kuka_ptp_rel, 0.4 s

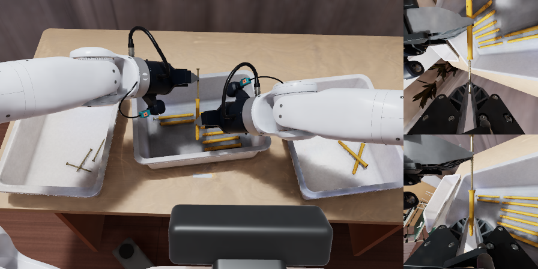R joints 0 -51 -30 -100 132 9 -5, 446 43 128, 31 70 -64, 40 -71 -58, 7. L joints -15 -44 44 -95 46 -7 10, 528 53 191, 46 -71 -54, 41 71 -58, 3. Camera -10 32 835, 51 1 -86, 1 -100 0

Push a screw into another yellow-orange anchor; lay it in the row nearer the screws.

R: GRIP(0.0)
L: PTP_REL {A1 0.02, A2 0.11, A3 0.14, A4 -0.24, A5 0.08, A6 0.15, A7 -0.05}
L: GRIP(0.0)
